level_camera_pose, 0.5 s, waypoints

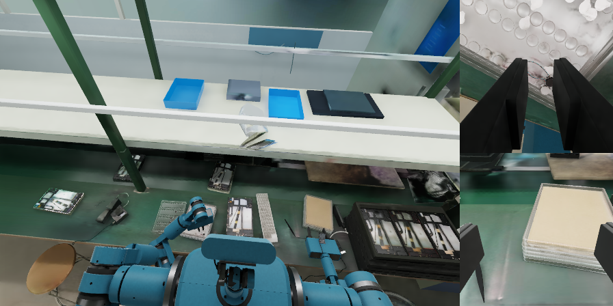R 486 1112 458, 10 34 94, 99 -2 -10, 72. L -138 1164 488, -1 100 0, 94 1 35, 16. Camera 1252, 2 74 67, 100 -2 0
R621778365510534594599498490072 L465791372499600500594501535016

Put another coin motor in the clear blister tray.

L469795370499600500594501534016
